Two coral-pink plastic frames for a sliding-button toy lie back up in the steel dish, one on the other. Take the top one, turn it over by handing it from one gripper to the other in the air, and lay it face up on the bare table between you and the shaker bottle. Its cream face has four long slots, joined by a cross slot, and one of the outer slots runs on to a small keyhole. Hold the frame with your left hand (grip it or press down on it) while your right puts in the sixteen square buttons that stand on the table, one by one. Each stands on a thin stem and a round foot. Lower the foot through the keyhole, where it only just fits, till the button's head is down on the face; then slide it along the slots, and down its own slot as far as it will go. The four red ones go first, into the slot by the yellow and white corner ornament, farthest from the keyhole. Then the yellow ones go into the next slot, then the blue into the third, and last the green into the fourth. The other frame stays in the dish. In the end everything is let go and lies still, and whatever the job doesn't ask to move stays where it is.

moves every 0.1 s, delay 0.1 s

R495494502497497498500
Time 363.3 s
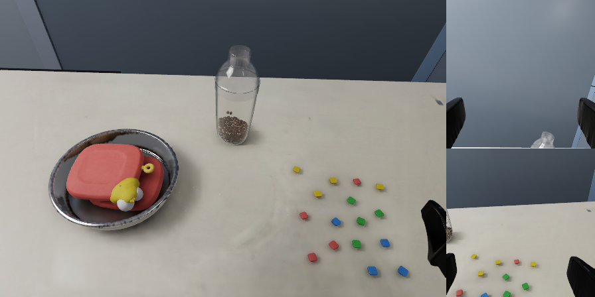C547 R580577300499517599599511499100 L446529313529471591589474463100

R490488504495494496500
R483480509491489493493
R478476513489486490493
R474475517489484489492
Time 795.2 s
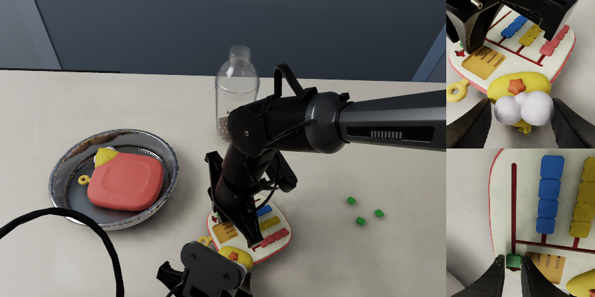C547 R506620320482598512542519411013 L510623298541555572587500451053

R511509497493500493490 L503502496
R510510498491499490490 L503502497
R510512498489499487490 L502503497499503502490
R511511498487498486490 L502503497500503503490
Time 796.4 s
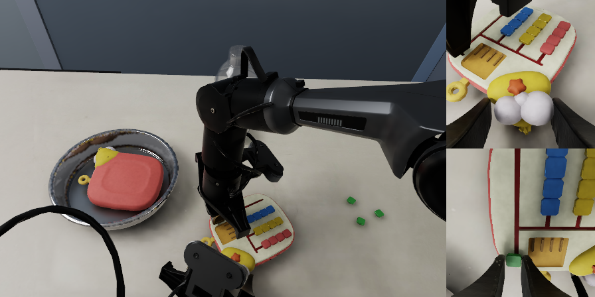C547 R504620319495600496541499409013 L511624297542557570586500448053

R515509502498498495490 L498499502
R513507502499499496490 L498498504
R511506502499500497490 L498497504501498498490
R510505502 L498497504502498498490
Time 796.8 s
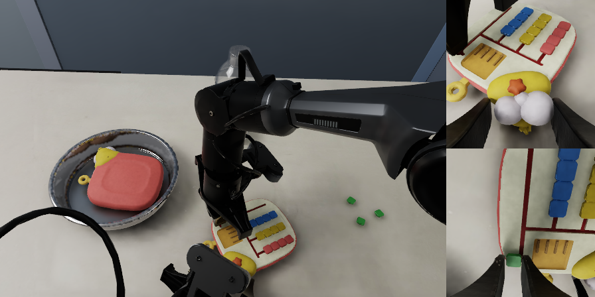C547 R504621319496600496544498410013 L512624296543558569585500448053

R509504502 L498497504
R508504502 L497497504
R507504502 L497497504
R507504501 L497498504
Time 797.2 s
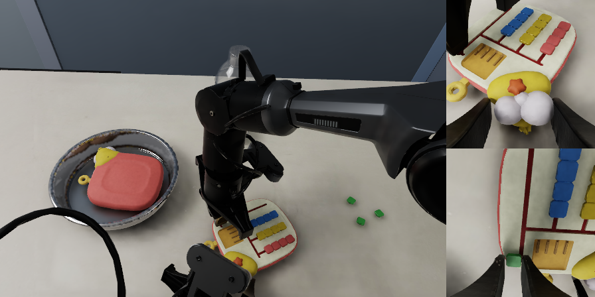C547 R505621319496600496544498410013 L512624296543557570585499448053

R506503501 L497498503
R504503499 L497499502
R503503499 L497500502
R503502498 L496501502
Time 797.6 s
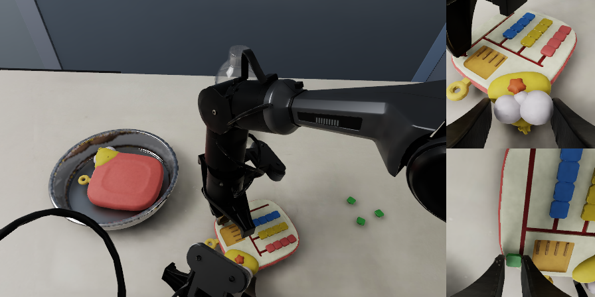C547 R506621320497600496543497410013 L512623297544556570585499448052

R502502499 L496501502
R502501499 L497501502
L498501501
hold
L498501501
hold
R496500492
R490500485
R491500487
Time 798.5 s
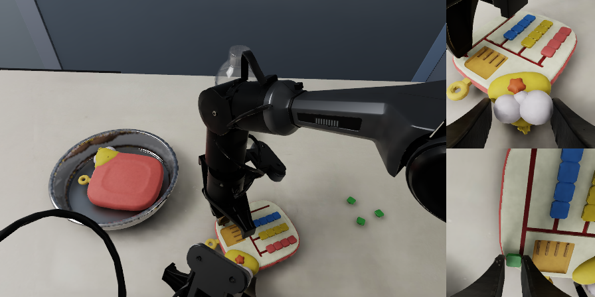C547 R506621319497600496543498410013 L513623296544556570585499448052

R492500490
R493500492
R493500494
R495500495
R497500496
R499500499
R502499502
R506500505
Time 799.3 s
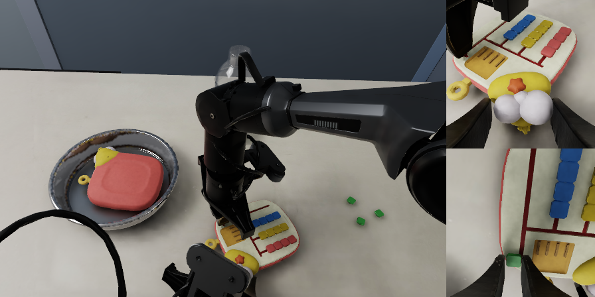C547 R506621320498600497543498410013 L513623297544555571585499448052

R510500507
R509500506
R511500506
R512500506 L500502498
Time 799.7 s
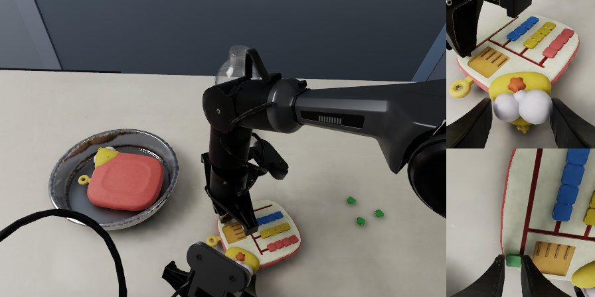C547 R507621321496600496544498410013 L513623297544555571585500448051

R514500507 L500502498
R513500507 L500502498
R515500507 L499502498
R517500507 L499502497
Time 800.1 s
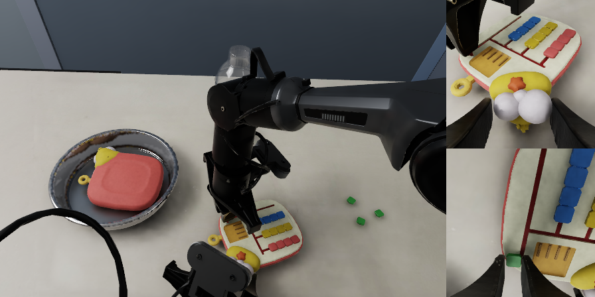C547 R508622321496600495544497410012 L513623297544554571585499448051

R519500507 L499502498
R516500507 L499502498
R513500506 L498503498
R511499505 L497503498
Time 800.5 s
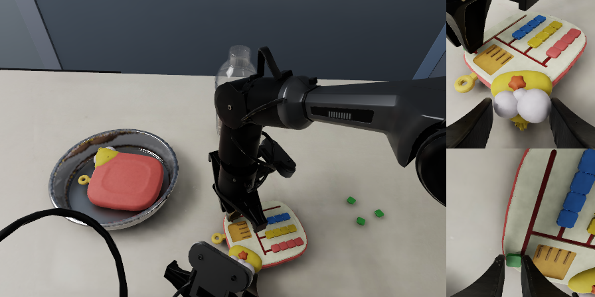C547 R510622322496600494544497410012 L513622297545554571585499447050

R511499505 L498503498
R511499505 L498503498
R510499505 L497502498
R510499505 L497503498
R510499505 L497503498
R510499505 L498503498
R510499505 L498502498
R510499505 L498502498
R510499505 L498502498
R510499505 L498502498
R510499505 L498502499
R501499502 L498502499
R493499498 L498502498
R487499496 L498502498
R482499495 L498502499
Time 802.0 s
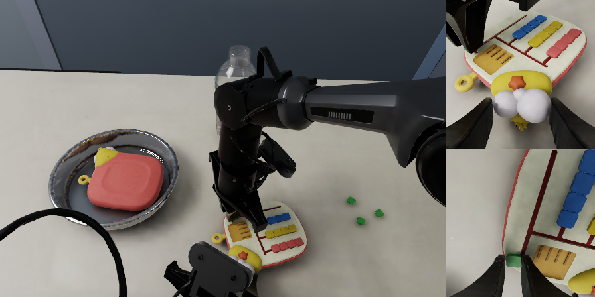C547 R510622322497600495544497410012 L513622297544555571585499448050

R484499495 L499502499
R481498494
R478498493
R476498492
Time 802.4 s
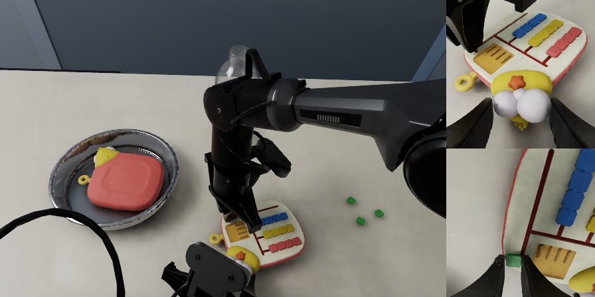C547 R509622322500600495543496410012 L512623297544555571586499449050

R477498492
R477499492500499504490
R477499493500499504490
R478498493500499504514
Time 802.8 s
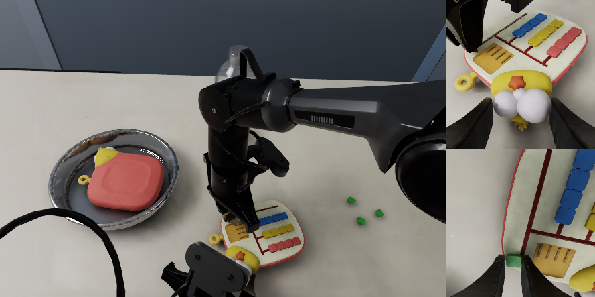C547 R508622322502600495542495409012 L512623297544555571586499449050

R478498492500499505512
R478499492500499505509
R479498491500499505500
R482498492500499504500
